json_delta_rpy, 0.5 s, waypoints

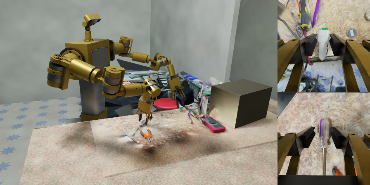R 390 -80 28, -21 40 -89, 96 -7 -25, 41. L 596 233 45, 37 -29 -89, -85 -49 -19, 31. Camera 836 -1417 755, -32 88 -34, 94 34 0

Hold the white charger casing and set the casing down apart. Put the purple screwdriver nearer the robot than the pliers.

{"right": {"position": {"x": 3.4, "y": -1.1, "z": 38.8}, "rotation": {"roll": -0.1, "pitch": -0.1, "yaw": 0.1}, "grip": 0.47}, "left": {"position": {"x": -0.1, "y": -0.2, "z": -0.3}, "rotation": {"roll": 0.0, "pitch": 0.1, "yaw": 0.0}, "grip": 0.00}}
